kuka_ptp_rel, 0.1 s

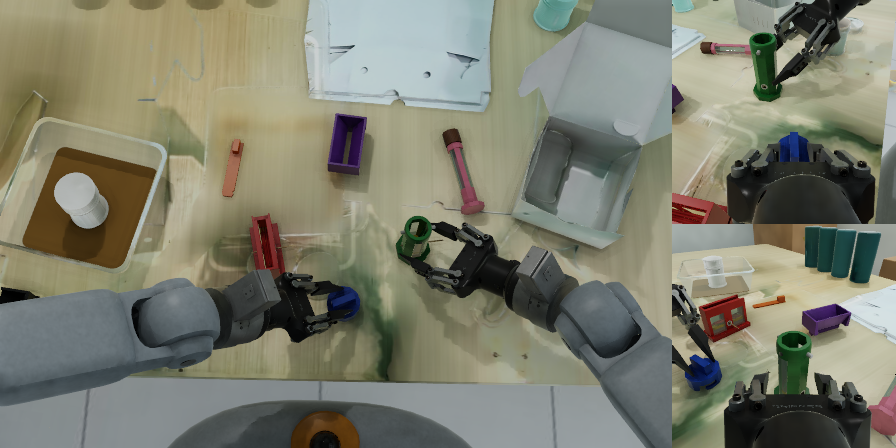R joints -52 35 -16 93 38 -4 -25, 475 -123 47, 47 72 -50, 84 -55 0, 56. L joints 4 -41 76 -108 -59 17 -3, 389 -19 32, 28 -65 -71, -92 -39 0, 33. Camera 91 -19 1251, 32 1 -95, 3 -100 0

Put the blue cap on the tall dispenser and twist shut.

R: PTP_REL {A1 0.04, A2 0.00, A3 -0.01, A4 -0.11, A5 -0.02, A6 0.08, A7 -0.12}
R: GRIP(14.8)
L: PTP_REL {A1 0.49, A2 0.08, A3 -0.48, A4 0.06, A5 0.24, A6 0.08, A7 0.11}
L: GRIP(0.0)
